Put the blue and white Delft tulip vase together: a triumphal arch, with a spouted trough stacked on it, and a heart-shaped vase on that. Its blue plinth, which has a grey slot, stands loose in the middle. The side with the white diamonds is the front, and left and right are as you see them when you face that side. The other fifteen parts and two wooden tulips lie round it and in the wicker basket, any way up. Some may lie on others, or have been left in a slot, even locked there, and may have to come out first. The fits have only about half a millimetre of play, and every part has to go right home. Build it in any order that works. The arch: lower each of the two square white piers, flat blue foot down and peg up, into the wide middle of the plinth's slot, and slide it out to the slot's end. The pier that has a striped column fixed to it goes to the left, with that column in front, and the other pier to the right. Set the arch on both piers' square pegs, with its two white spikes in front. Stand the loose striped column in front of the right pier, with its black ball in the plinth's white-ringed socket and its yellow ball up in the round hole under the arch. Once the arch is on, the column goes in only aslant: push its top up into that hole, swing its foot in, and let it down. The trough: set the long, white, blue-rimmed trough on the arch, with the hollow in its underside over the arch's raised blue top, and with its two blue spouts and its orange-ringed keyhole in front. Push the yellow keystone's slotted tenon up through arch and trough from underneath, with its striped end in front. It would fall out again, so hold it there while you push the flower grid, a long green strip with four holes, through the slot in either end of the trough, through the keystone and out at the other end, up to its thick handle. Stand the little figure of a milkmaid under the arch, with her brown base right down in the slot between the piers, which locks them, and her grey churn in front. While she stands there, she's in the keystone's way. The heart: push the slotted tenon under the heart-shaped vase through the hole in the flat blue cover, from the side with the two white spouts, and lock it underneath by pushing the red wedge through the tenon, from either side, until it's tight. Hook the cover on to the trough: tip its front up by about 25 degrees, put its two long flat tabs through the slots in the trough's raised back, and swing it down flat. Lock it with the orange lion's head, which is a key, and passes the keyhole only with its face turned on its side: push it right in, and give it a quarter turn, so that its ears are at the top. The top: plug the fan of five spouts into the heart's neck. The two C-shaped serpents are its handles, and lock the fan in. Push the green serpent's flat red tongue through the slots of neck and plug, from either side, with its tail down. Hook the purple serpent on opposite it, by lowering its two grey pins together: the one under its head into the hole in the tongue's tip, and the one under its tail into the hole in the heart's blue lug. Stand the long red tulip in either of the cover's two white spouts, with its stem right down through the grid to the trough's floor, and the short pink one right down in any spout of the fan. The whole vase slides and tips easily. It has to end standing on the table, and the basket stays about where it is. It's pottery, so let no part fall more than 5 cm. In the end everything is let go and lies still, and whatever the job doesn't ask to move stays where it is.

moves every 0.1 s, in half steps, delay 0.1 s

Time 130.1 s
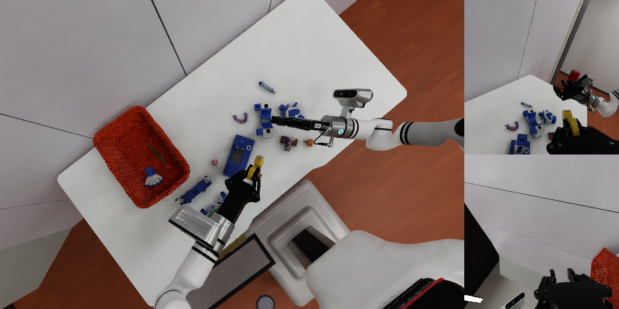C585 R526638281405470502472589535027e627617267 L515641252550536578586467460012e472604134

L539536497496526532490e486484544
L543548496495526528490
L541552499496524524490
L526538501499518516490
